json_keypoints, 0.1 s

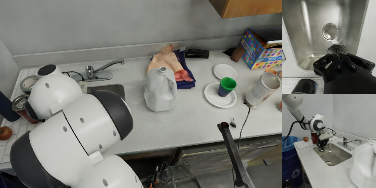R 579 169 0, 1 0 -100, -98 20 -1, 11. Camera 15 -5 824, 56 -19 -80, -33 -94 0
{"arm": {"points": [577.7, 169.0, 120.5, 593.7, 166.2, 0.6, 563.7, 172.5, 0.4]}}

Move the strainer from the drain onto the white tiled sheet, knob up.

{"arm": {"points": [548.2, 236.9, 176.8, 557.7, 234.5, 56.8, 538.2, 238.7, 56.8]}}
